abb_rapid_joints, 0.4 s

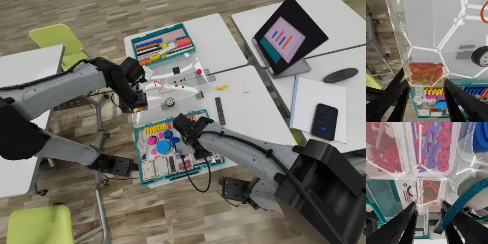R joints 58 94 53 -50 0 -57, 135 -93 26, -1 -2 -100, 91 42 -2, 44. L joints -22 94 68 -65 0 -46, 261 206 88, -2 0 -100, 42 -91 -1, 64. Camera 32 -94 618, 34 15 -93, 18 -98 -10
T_ROB_R: MoveAbsJ [58.0,93.5,52.7,-50.3,0.0,-56.9], vmax, fine, tool0;
T_ROB_R: g_MoveTo 43.5;
T_ROB_L: MoveAbsJ [-21.5,94.0,68.3,-65.2,0.4,-46.1], vmax, fine, tool0;
T_ROB_L: g_MoveTo 63.8;

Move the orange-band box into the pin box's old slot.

T_ROB_R: MoveAbsJ [58.2,90.3,55.2,-52.4,0.2,-56.7], vmax, fine, tool0;
T_ROB_R: g_MoveTo 0.0;
T_ROB_L: g_MoveTo 23.0;
